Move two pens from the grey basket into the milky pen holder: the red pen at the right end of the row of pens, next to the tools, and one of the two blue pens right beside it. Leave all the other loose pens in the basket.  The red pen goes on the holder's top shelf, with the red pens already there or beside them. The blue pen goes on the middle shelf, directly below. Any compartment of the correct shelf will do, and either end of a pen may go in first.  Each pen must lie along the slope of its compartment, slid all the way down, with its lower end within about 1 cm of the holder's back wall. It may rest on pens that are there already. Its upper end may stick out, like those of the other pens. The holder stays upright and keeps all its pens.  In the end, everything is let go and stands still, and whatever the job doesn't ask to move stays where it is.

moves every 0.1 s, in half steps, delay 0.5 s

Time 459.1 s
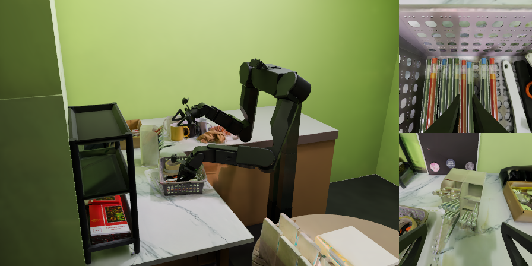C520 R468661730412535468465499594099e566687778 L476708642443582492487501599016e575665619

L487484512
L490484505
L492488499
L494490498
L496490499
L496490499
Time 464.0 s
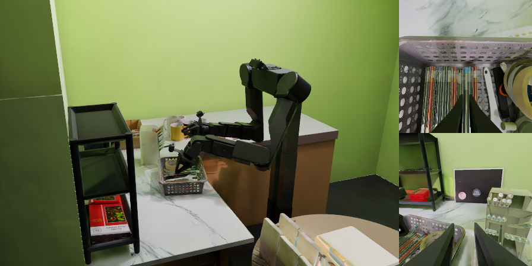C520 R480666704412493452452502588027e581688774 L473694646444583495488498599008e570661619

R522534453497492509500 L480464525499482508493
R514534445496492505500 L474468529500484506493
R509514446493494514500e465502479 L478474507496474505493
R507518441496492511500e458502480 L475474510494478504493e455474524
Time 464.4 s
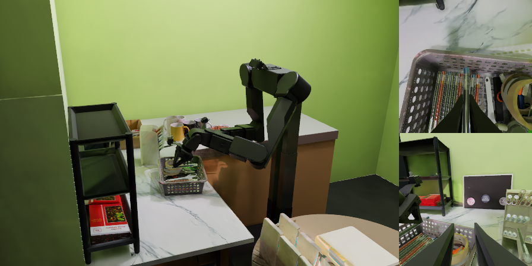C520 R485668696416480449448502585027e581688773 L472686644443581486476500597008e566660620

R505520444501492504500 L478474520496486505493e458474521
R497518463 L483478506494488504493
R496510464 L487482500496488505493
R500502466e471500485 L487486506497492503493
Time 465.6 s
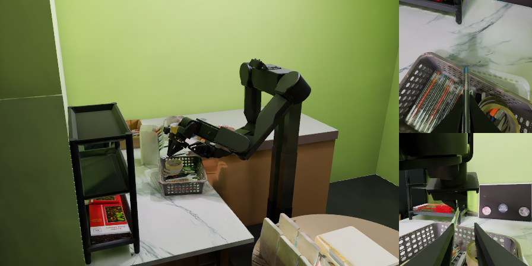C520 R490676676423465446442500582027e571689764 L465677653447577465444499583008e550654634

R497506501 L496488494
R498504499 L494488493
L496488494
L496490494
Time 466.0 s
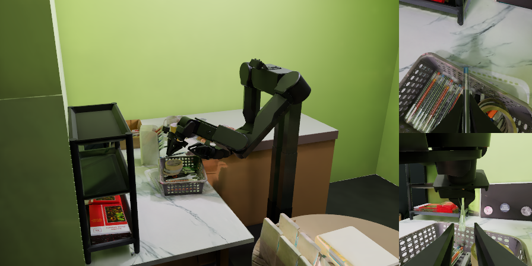C520 R490676673423465446442500582027e569689763 L464676653448577463442500581008e548653635

L497494497
hold
hold
hold
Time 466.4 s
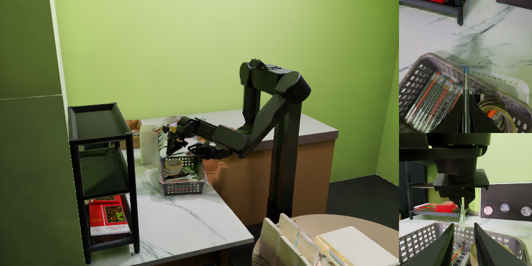C520 R490676673423466446442500582027e568688763 L464676653448577463442500581008e548653635

hold
R477502481
R455504460
R457502461
R479498475
R492508493e479496499
R494508498499502497473e482496504 Le495488492
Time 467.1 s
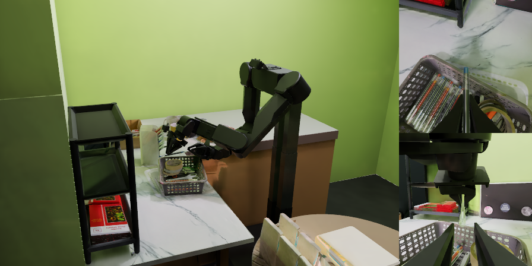C520 R489677673424466445442499581027e567688763 L463675653447576462442500581008e547652635

R500506494504498501473 Le495488492
R501508498503500499486
R503508497501498498492 L504502495
R503508497501498498492 L504502495
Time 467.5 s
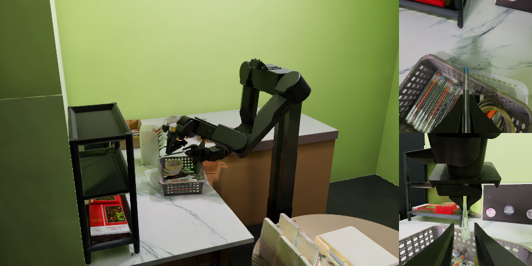C520 R483676667424465446442500582027e561687758 L463675653447576462442500581008e547652635

R503508499503498499492 L503502497
R503508499 L501500496502500501519
R503508499 L501498496502500501519
R502506501 L504472495500500500516
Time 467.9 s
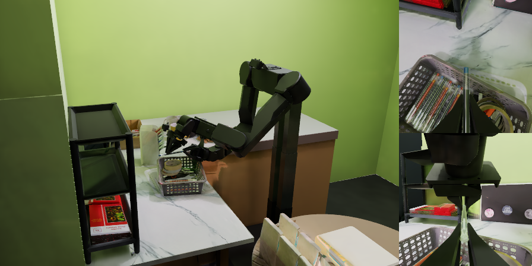C520 R482676667424464446443500582008e558687758 L463674654446575462442500582008e546651635

R502506501 L503442499
R502500530503506492492 L494442500498502506500
R502492558505510485492e511502551 L492468504498502506500
R505478585503512486492e520504569 L501500509e494488493
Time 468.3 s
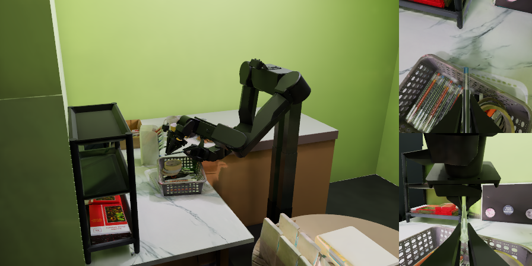C520 R482676667424464446442500581008e558687758 L463674653447576462442500581017e546650634

R510466559499506497492 L502504507e494488493
R516448550496510494492 L506510500499512497500
R520442556499514485492 L509510493500520500500
R527434567498516487492 L520524492503520497500
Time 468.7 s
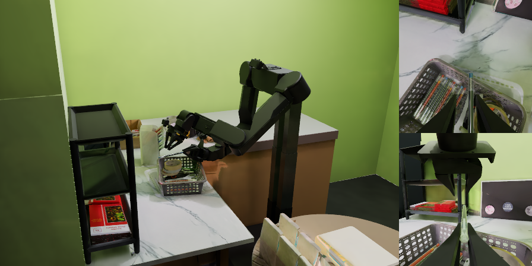C520 R482677667423468445442500582008e558687759 L463667652447576462441499581025e544646631

R523430570498516487492 L527540495505520493500
R524428568499518485492 L527544501505522493500e535512464
R527424565498518487492 L526536499504520495500e531504462
R527426565498518487492 L524530492499522496500
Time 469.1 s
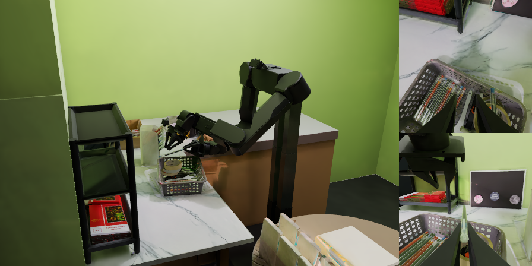C520 R483677680415483450449501586009e562687769 L463667652445575463445501584025e545645629

R525426567499518485492 L525536501503522492500
R523430564497518486492 L526540503505520493500
R522428563497518486492 L525540501505520493500
R523432566500520483492 L524540498505522493500
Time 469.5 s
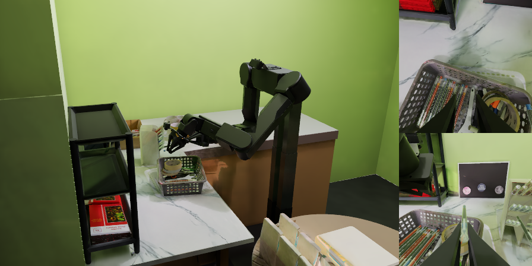C520 R487670691409498459459502591009e568688773 L466671650442577473458500591025e551647623

R517432564498518489492 L522538499505518493500
R513434564497520486492e487502476 L522550497502514494475
R508434571501524481492e469500467 L522562504502516494475
R500430551496518492492 L524560504503510492488
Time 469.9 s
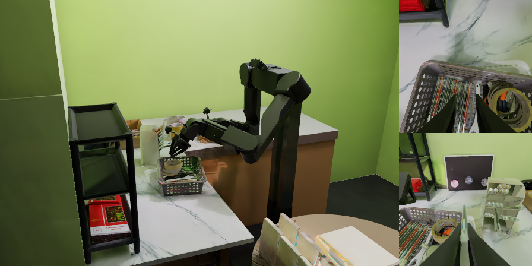C520 R491661702406513470470501595009e572688774 L468675648440578482472501596025e557648616

R476444547492514499492 L522572499503502492500
R462478552496512492492 L512584502502498494500
R455480552499512496492 L516592504503496491500
R456488539499508502492 L515582512503498491500
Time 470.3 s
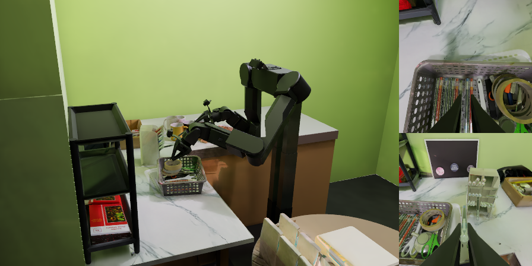C520 R495656713407532483482498598009e572688771 L470680647439579491486501599006e563649612

R462500522 L510560521505500493500
R463506520 L507552526505502493500
R469504516e495498502 L507550526505502493500
R474498514e499500497 L509546522505500493500
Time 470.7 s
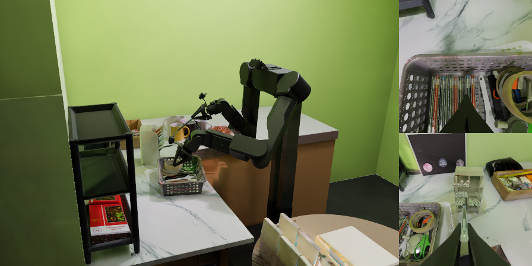C520 R491650721408539491490499599009e566688768 L472689646438578492489501599000e566652612

R481498512 L509542522504500495500
R482496508 L510538525504500495500
R482496508 L509538527505500493500
R483494513 L507538526504500495500
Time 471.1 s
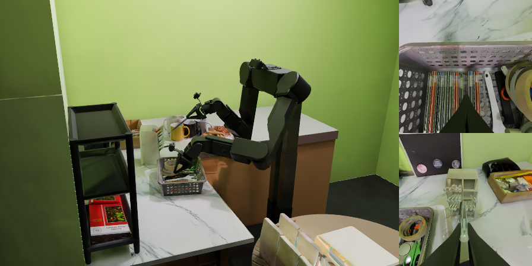C520 R484651724408539492490498600009e561687771 L472697645439579492488502599000e568655614

R483494513 L508538524504500495500
R485492512 L511536523505502493500
R490490509 L511530521505502493500
R495488509 L510524521504500495500
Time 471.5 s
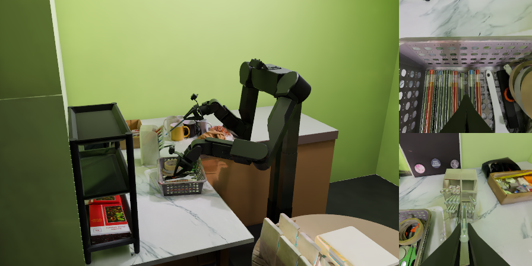C520 R481653725408539492491498600009e561687771 L472699645439579491488502599000e568656615

R497488509 L510524521
R497488509 L510524521
R498488506 L509524522504502495500
R499490504 L508520520
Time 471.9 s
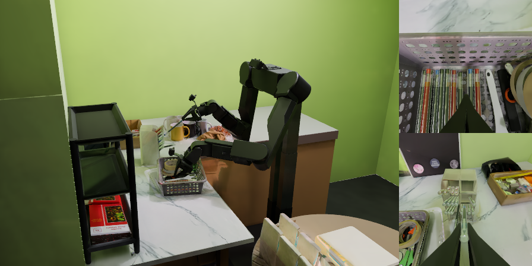C520 R479654725408539492491498600009e560687772 L472702646440579492488502599000e568657616

R499494502 L503510510
L501504503
hold
hold
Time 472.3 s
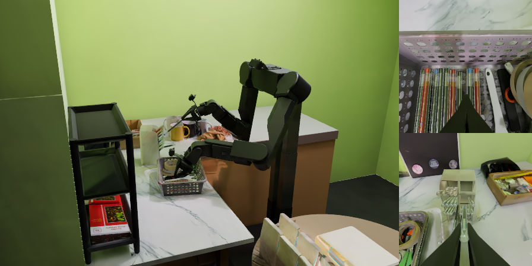C520 R478654726408539493492499600009e560687772 L472703647440580492488501599000e568657616

hold
R481508499499500502492 L501508503500498500500
R463516497499502504492 L501514503
R449532499 L501516503
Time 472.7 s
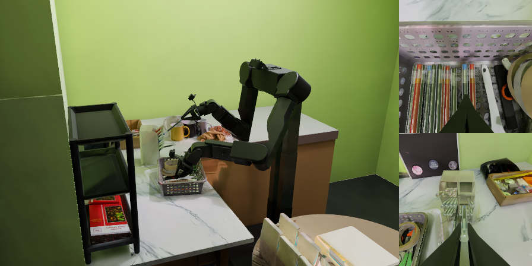C520 R478654726408539493492499600009e560687772 L473705648441581493489500599000e568658617

R445550493 L502514501
R442556496506502496492 L499508497
R439558499 L500508500
R441562498 L499504502
R447558500504502495492
R462546499
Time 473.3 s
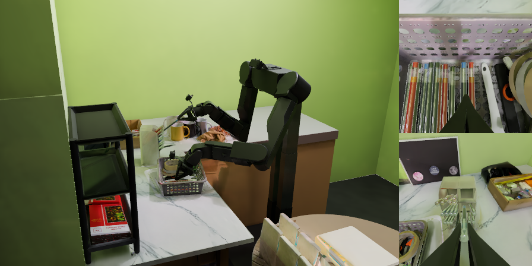C520 R471655725407535492492501600009e557686772 L473707648441581493488500599000e568659618

R470538502
R473534499
R474532501
R478530501
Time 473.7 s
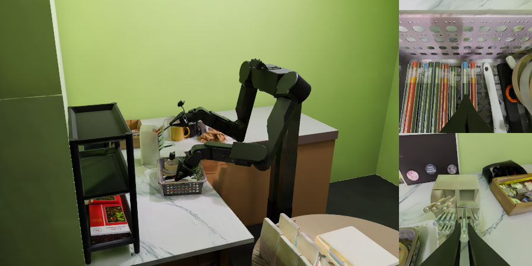C520 R462662724406534492492501600009e554685772 L473708648441581492488500599000e568659618

R487522502
R489520500
R488520498
R485522499
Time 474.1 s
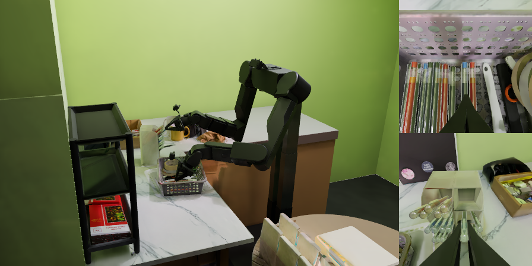C520 R455668724407535493493501600009e552685772 L473708648441581493488500599000e568659618

R487524500
R487522500
R492518499
R496512501
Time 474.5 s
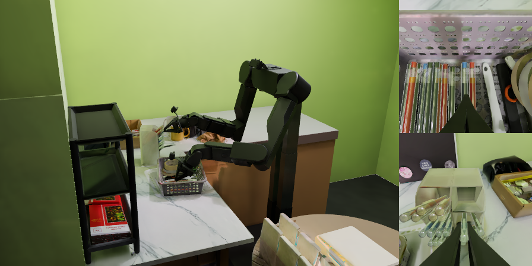C520 R452670724407535493493500600009e551684772 L473708648441581493488500599000e568659618

R498510499
R498510499
R497510501
R498510499
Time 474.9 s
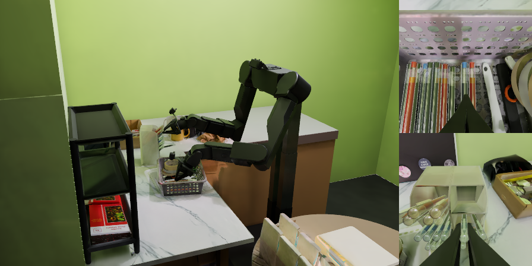C520 R450672724407535494493500600009e550684771 L473708648441581493488500599000e568659618

R498508499
R500504500
hold
hold
hold
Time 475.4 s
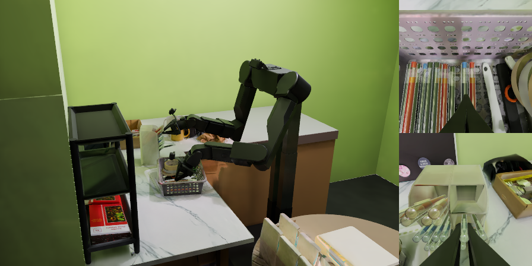C520 R450673724407536494493500600009e550684771 L473708648441581493488500599000e568659618

R500500500500498500516 L502500494
R500500500500498500516 L502500490
R504498501500500500514 L504500484
R508496501 L504500476
R532486501 L504500478
R551482501 L504500478
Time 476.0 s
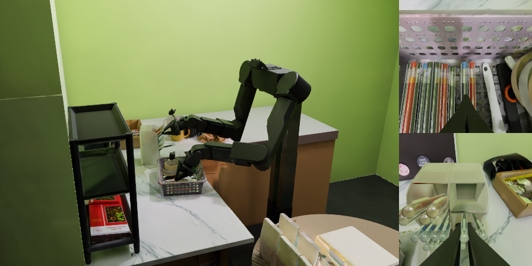C520 R450674724407536494493500600009e550684771 L473708649441581493488500599000e568659618

R559478500 L504500478
R543490494 L504500478
R535492492 L503500480
R534490493 L503500486
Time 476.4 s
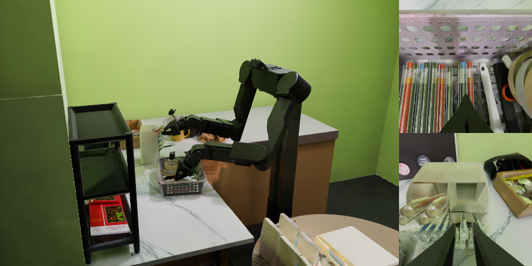C520 R450673724407537494493499600023e550684772 L473708649441581495489499599000e568659618

R539492493 L502500494
R535496492
R531496490
R529496489
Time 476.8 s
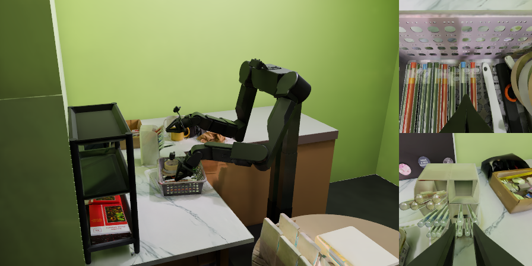C520 R457670726407537494494499600023e554685773 L473708648441580494489499599000e568659618

R529498489
R529496491
R526498493
R521500490
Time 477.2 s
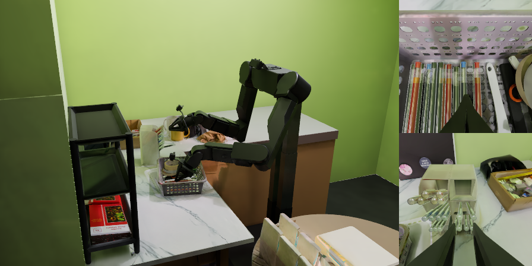C520 R461668727407536495494499600023e556685774 L473708647441580493488500599000e569659617

R516502491
R516504491
R516504491
R514504490
